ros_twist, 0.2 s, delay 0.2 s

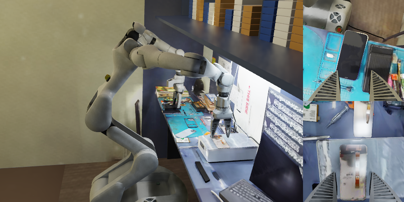R 447 -270 124, 1 0 -100, 100 -2 1, 80. L 338 407 62, -8 -1 -100, -22 98 1, 71. Base. Camera -119 -1677 867, 12 93 -34, 99 -12 0

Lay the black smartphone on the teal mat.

right_twist: {linear: {x: 0.000, y: 0.000, z: 0.000}, angular: {x: 0.00, y: 0.00, z: 0.00}}
right_gripper: {position: 0.081}
left_twist: {linear: {x: -0.022, y: -0.024, z: -0.010}, angular: {x: -0.02, y: -0.03, z: -0.39}}
left_gripper: {position: 0.072}
cmd_vel: {linear: {x: 0.000, y: 0.000}, angular: {z: 0.00}}
